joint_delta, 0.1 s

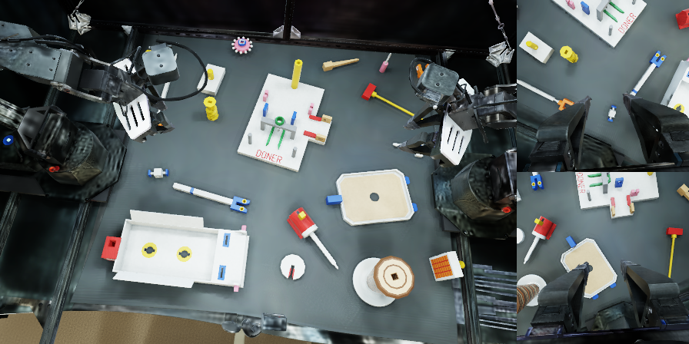R joints 0 -46 45 -11 59 24, 31 -233 211, 17 51 -85, 94 -33 -1, 40. L joints -5 -38 44 18 61 -38, 38 227 196, 23 -43 -87, -89 -45 -2, 40. Camera -305 21 802, 38 2 -93, 9 -100 1

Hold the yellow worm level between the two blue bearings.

R500500500500500500499 L472565504554531367499
